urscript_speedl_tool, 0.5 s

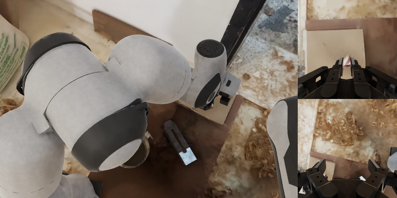R 369 685 154, 0 100 0, -24 0 -97, 85. L 224 892 319, 20 97 -11, -50 1 -87, 14. Camera 946, 0 94 35, 100 0 0

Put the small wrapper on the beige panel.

speedl(in_tool([-0.001, 0.001, -0.001, 0.00, 0.00, 0.00]), a=5) # right
rq_move(0) # right
speedl(in_tool([-0.004, 0.001, 0.014, 0.00, -0.02, 0.00]), a=5) # left
rq_move(254) # left
